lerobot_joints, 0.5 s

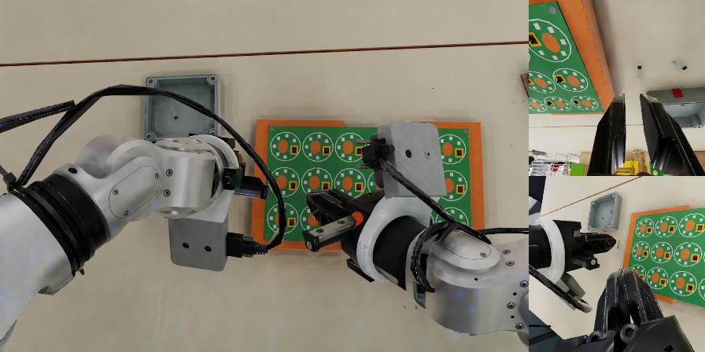R joints -40 -31 15 -17 108 61 -49, 297 -7 111, 51 60 -62, 41 -80 -44, 1. L joints -97 44 -104 19 37 -35 -35, 348 82 43, 31 -8 -95, 15 99 -3, 14. Camera 163 -12 690, 26 9 -96, 1 -100 -8
{"right_j1.pos": -40.0, "right_j2.pos": -30.6, "right_j3.pos": 15.0, "right_j4.pos": -16.8, "right_j5.pos": 107.8, "right_j6.pos": 60.7, "right_j7.pos": -49.5, "right_grip.pos": 2, "left_j1.pos": -96.6, "left_j2.pos": 44.2, "left_j3.pos": -103.6, "left_j4.pos": 19.2, "left_j5.pos": 36.7, "left_j6.pos": -35.1, "left_j7.pos": -35.3, "left_grip.pos": 17}

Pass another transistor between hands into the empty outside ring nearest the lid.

{"right_j1.pos": -30.6, "right_j2.pos": -17.5, "right_j3.pos": 24.3, "right_j4.pos": -30.2, "right_j5.pos": 86.3, "right_j6.pos": 53.4, "right_j7.pos": -71.9, "right_grip.pos": 0, "left_j1.pos": -93.9, "left_j2.pos": 40.8, "left_j3.pos": -104.8, "left_j4.pos": 24.8, "left_j5.pos": 36.6, "left_j6.pos": -33.8, "left_j7.pos": -35.0, "left_grip.pos": 17}
